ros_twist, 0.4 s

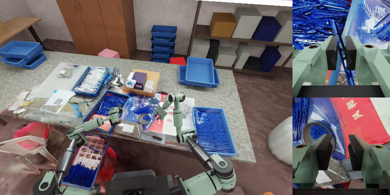R 564 -171 110, 18 26 -95, -78 -56 -30, 23. L 679 140 116, 62 -3 -78, -18 -98 -11, 10. Camera -127 -47 1181, 65 -4 -76, -9 -100 -3

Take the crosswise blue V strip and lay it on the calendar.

right_twist: {linear: {x: 0.008, y: -0.009, z: 0.003}, angular: {x: 0.00, y: 0.00, z: 0.00}}
right_gripper: {position: 0.028}
left_twist: {linear: {x: -0.120, y: -0.196, z: -0.010}, angular: {x: 0.18, y: 0.03, z: -1.03}}
left_gripper: {position: 0.000}
